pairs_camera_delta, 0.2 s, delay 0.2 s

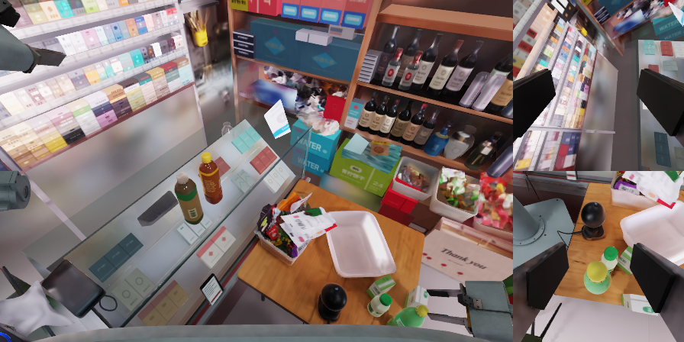R 550 415 760, -66 27 70, 41 -65 64, 67. L -423 -250 463, -3 -31 95, 71 67 24, 88. Base. Camera 1125, 0 -71 -70

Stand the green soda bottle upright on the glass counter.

R: position x=-2 y=+47 z=+38 rotation rx=-0.4 ry=-0.1 rz=+0.3 grip=-1 | L: position x=+0 y=+0 z=+0 rotation rx=-0.1 ry=+0.0 rz=+0.0 | base forward=+0 left=+0 turn_left=+0.0
